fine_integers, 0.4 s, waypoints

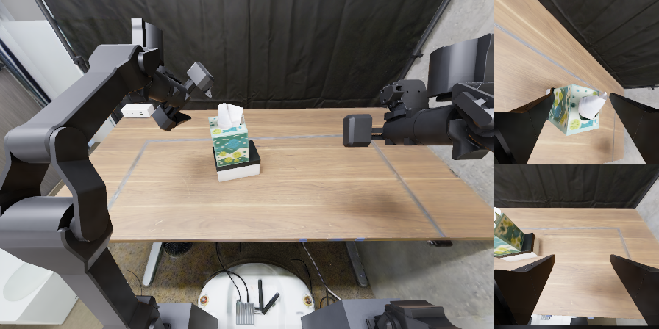R 348 -244 281, 77 2 -64, 1 -100 -1, 86. L 499 179 275, 66 -32 -67, 27 -74 62, 86. Camera 5 41 545, 69 0 -73, -2 -100 -1
34828,-24352,28082,-28342,-126,-13203,8579,49898,17921,27455,23812,6581,8175,8600

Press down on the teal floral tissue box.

34832,-24352,28109,-28338,-126,-13212,8579,50533,17642,27194,23613,6839,7849,8600
